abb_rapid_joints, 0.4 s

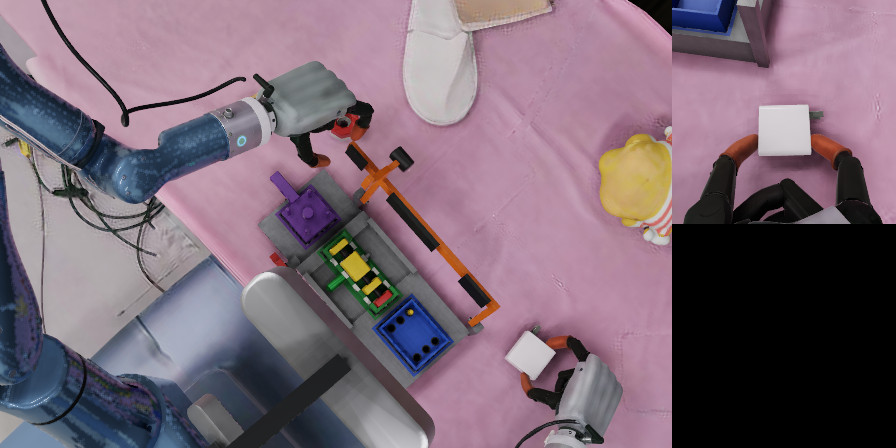R joints 46 -90 -6 -64 -63 48 29, 441 -196 28, -7 50 -86, 99 13 -1, 49, tips 29 96 123, 23 137 140, 4 69 73, -14 77 68, -33 79 67. L joints -44 -57 -21 -121 20 50 32, 412 193 211, -2 -48 -88, 100 -3 -1, 38, tips -17 91 122, -3 124 150, 7 71 81, 25 77 72, 45 80 77. Camera 223 -9 1374, 10 11 -99, 74 -67 0
T_ROB_R: MoveAbsJ [46.3,-90.5,-6.0,-63.7,-62.7,48.0,29.3], vmax, fine, tool0;
T_ROB_R: g_MoveTo 49.3;
T_ROB_R: Set_thumb [28.8,96.4,123.0];
T_ROB_R: Set_index [22.6,137.2,140.5];
T_ROB_R: Set_middle [3.6,69.1,73.4];
T_ROB_R: Set_ring [-13.6,77.3,67.6];
T_ROB_R: Set_little [-32.5,79.4,67.3];
T_ROB_L: MoveAbsJ [-44.2,-57.5,-20.9,-120.7,19.5,50.0,31.5], vmax, fine, tool0;
T_ROB_L: g_MoveTo 37.8;
T_ROB_L: Set_thumb [-17.1,91.0,121.8];
T_ROB_L: Set_index [-2.7,124.1,149.9];
T_ROB_L: Set_middle [7.0,71.3,80.6];
T_ROB_L: Set_ring [24.7,76.8,71.6];
T_ROB_L: Set_little [45.0,79.6,77.0];

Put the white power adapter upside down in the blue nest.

T_ROB_R: MoveAbsJ [45.9,-90.7,-6.2,-63.2,-63.1,48.5,29.2], vmax, fine, tool0;
T_ROB_R: g_MoveTo 0.0;
T_ROB_R: Set_ring [-13.6,77.3,67.5];
T_ROB_L: g_MoveTo 45.0;
T_ROB_L: Set_little [45.1,79.6,77.2];
